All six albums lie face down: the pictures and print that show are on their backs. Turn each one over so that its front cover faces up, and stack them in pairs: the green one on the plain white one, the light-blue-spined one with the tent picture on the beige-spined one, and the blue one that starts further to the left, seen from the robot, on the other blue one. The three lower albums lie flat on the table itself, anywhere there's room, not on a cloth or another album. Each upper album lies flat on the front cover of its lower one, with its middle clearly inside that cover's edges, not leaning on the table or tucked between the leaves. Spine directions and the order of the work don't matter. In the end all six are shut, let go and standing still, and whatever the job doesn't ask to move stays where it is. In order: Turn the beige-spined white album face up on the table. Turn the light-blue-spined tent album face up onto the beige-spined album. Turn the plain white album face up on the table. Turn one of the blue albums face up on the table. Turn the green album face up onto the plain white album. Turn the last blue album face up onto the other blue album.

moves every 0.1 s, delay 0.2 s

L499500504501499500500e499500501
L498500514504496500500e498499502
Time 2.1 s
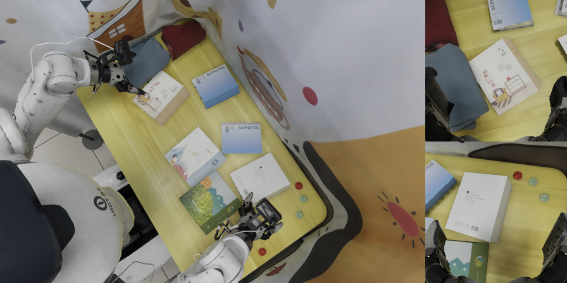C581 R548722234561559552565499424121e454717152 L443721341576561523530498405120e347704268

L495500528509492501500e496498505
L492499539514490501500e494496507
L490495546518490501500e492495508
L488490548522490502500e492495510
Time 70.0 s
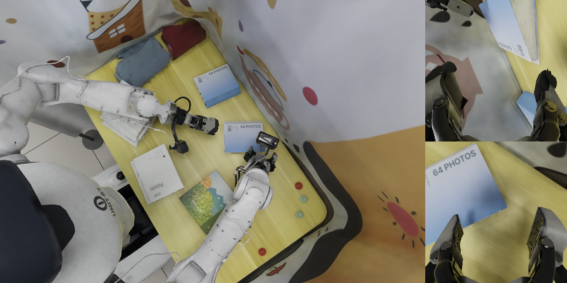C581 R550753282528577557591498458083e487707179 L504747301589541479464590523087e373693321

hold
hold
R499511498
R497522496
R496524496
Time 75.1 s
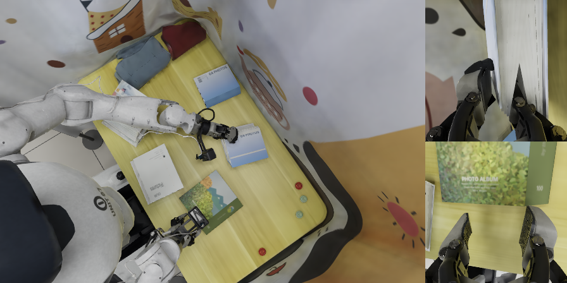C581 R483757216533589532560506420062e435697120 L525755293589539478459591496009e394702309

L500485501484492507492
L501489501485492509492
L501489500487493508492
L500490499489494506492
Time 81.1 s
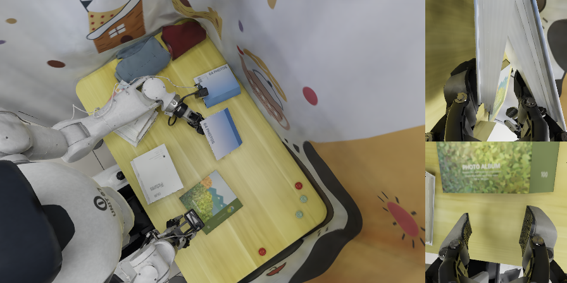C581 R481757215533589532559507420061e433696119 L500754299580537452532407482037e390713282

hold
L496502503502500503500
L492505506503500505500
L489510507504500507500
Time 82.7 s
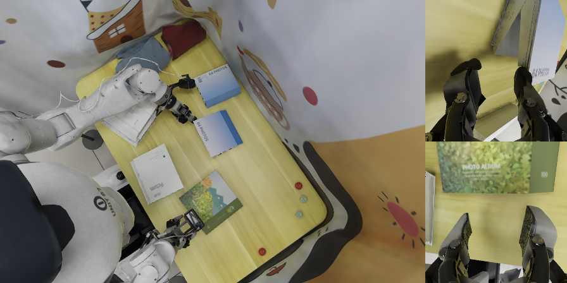C581 R481757215533589532559507420061e433696119 L482757310560571463562430465043e378711291

L496448503495500490510
L497469504497499493505
L498492502e493497505
Le495497506
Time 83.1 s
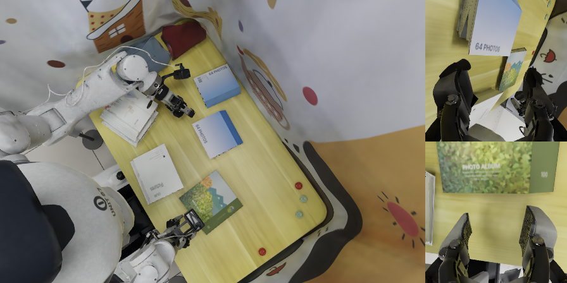C581 R481757215533589532559507420061e433696119 L480739312568562460553421469059e373709294

L498502500
hold
hold
hold
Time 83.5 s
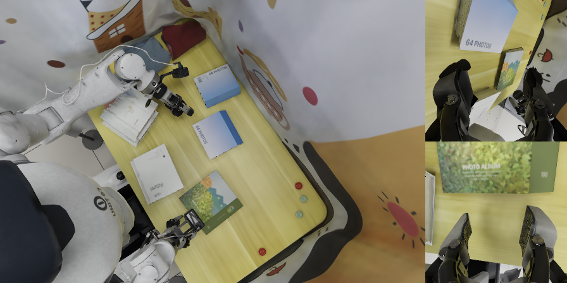C581 R481757215533589532559507420061e433696119 L480739312568561460553421469059e372709295

hold
hold
R499513500
R499526500
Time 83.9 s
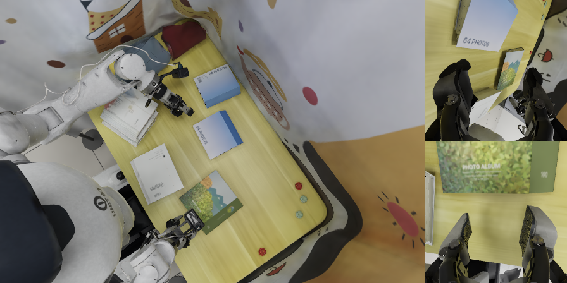C581 R481757215533589532559507420061e433696119 L480739311568561460553421469059e371708296

R497531497 Le494495511
R498527498 Le493493513
R500519501 L499502500
R502512502
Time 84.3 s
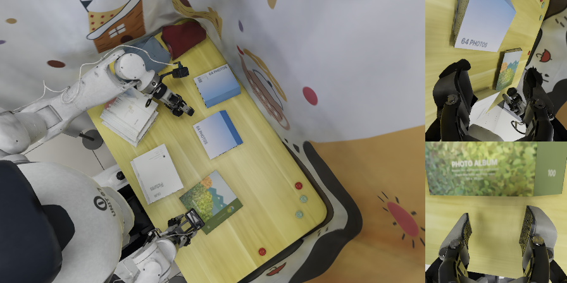C581 R481767215533589533559507420061e432697120 L480739312568561460553421469059e370708297

R514506510
R526503517499501500500 Le494493512
R531499519 L504501494505501496510e490496505
R529499517501501499500 L506504486510502493510
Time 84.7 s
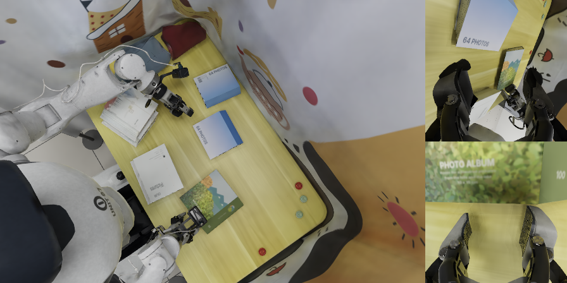C581 R486770219532589532559507420061e435701124 L480739311568561459553421470059e369707297

R527500516501501500500 L511504473510503491515
R528500515500502500500 L513504469510503491511
R528500515 L514504465509502492515
R526500514 L515505463509502492510
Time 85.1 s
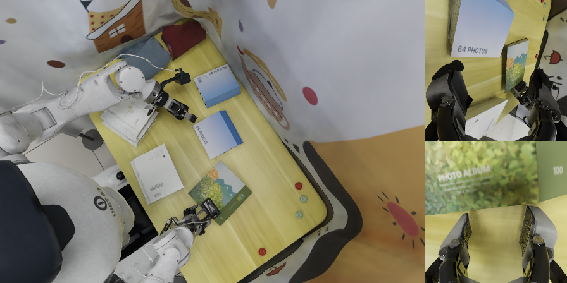C581 R497770225533589531558508419061e441708132 L485741305574559468543422454078e366708294

R518500509500501499500 L510503472506502495506
R519500510 L503500486519515491500
R523500513499502500500 L501499496536527486500
R527500515 L499500498541531485500
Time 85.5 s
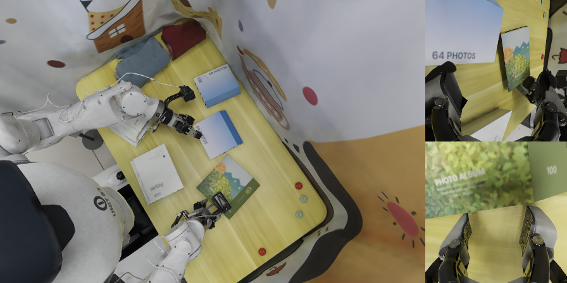C581 R504770230533589531557507418061e447712139 L489742295578557472528429436088e364708292

R528500516 L500499496540532485500
R527500516500501500500 L499499497540531485506
R527499516 L499499496540531485506e497486524
R513492507 L499499495540532485506e498486522
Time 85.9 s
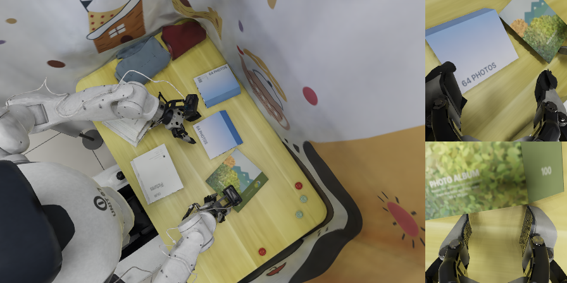C581 R515770236534589530556507417061e452715146 L489742296577557473479483404090e362702304

R500485498 L499498494539532485500
R496474496 L498499494535528487500
R497467497 L497500493530525489500
R499467499 L497500493524522491500
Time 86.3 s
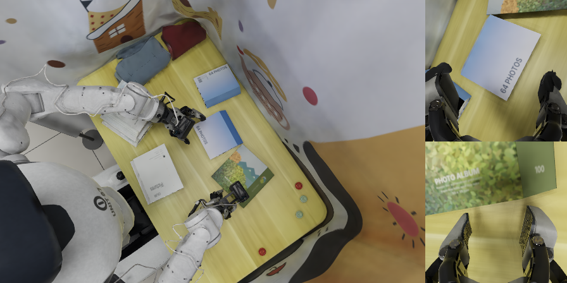C581 R517765237533589530555507417061e456715148 L490742297578557475444546431096e362697312

R506474489502500496500 L503503482515512494500
R512480478504499494500 L510506470509504495500
R511487475503498495500 L510505463506503496500
R511487474501499496500e503486470 L510504464506503496500
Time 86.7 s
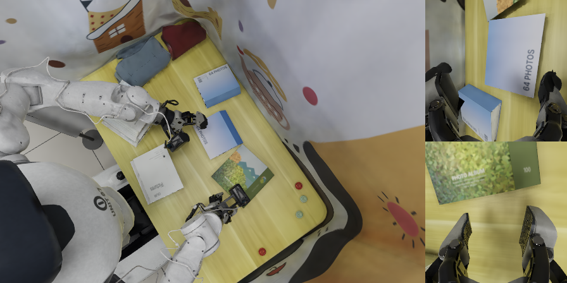C581 R519753233537587533556508418061e457713143 L492743292580556478440569459096e364695316

R511485473501499497500e504484470 L512505463507502496500
R512485476501499496500 L510506464506502497500e511516482
R512485475501499496500 L510506465507503497500e512515481
R512484473502499497500 L510510464508502497500
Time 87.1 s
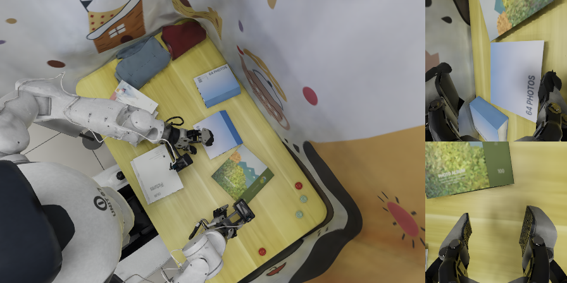C581 R523747223541584536558507419061e457708132 L499743280583553484445578470096e369701309

R511486475501500497500 L508510466506502497500
R511486474501500497500 L508508468507502498500
R511485475502499497500e492484480 L507508473509502498500
R511487475501499496500e492485482 L506507472508503498500
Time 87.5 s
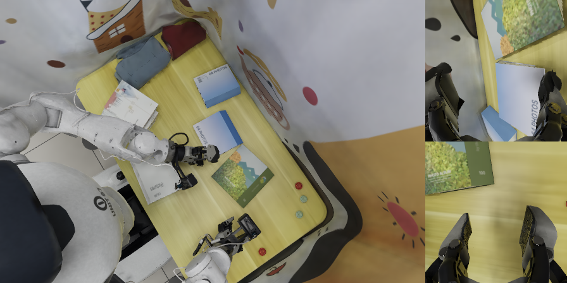C581 R527741214543581540560507421061e454703125 L504745270586550492449584482096e375706302

R506493485 L501508483504502500500
R505495488500500498500 L500507487502502501500
R505493489501499498500 L500506491504501501500
R505493488501500498500 L499506489503501500500
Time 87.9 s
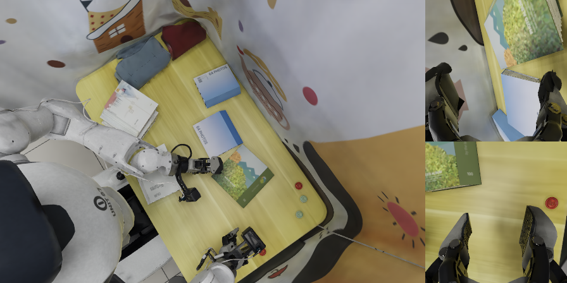C581 R531737207546578542562506422061e451699119 L507746263588548496452587491096e379708298

R504495490501500498500 L498507490502502500500
R503496492 L497507492502502501500
R503497493500500499500 L498506493
R502497495 L498506493501501501500
